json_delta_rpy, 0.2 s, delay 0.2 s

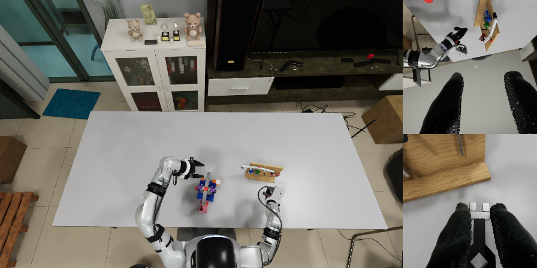R 301 -345 50, 76 -29 -58, -43 -90 -12, 18. L 319 35 335, 9 -72 -69, 98 -6 19, 35. Camera 28 42 1169, 49 -1 -87, -1 -100 0

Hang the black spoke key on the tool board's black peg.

{"right": {"position": {"x": -7.3, "y": -17.5, "z": 5.0}, "rotation": {"roll": 0.7, "pitch": -1.7, "yaw": -4.7}, "grip": 0.00}, "left": {"grip": 0.46}}
